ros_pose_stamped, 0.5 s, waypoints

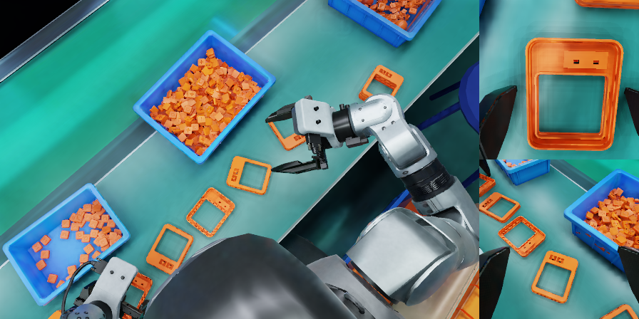R 207 -196 171, 53 69 -50, 79 -62 -1, 81. L 210 166 15, 10 -31 -95, -93 -38 2, 81. Camera 92 -10 776, 21 -20 -96, -68 -74 0
right_pose: {position: {x: 0.2071, y: -0.1959, z: 0.1715}, orientation: {x: -0.779, y: -0.376, z: -0.449, w: 0.226}}
right_gripper: {position: 0.0807}
left_pose: {position: {x: 0.2103, y: 0.1662, z: 0.0149}, orientation: {x: 0.819, y: -0.550, z: 0.131, w: 0.101}}
left_gripper: {position: 0.0810}

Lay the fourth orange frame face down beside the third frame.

right_pose: {position: {x: 0.2071, y: -0.1960, z: 0.1714}, orientation: {x: -0.779, y: -0.376, z: -0.448, w: 0.226}}
right_gripper: {position: 0.0813}
left_pose: {position: {x: 0.2120, y: 0.1708, z: 0.0150}, orientation: {x: 0.824, y: -0.544, z: 0.132, w: 0.092}}
left_gripper: {position: 0.0818}
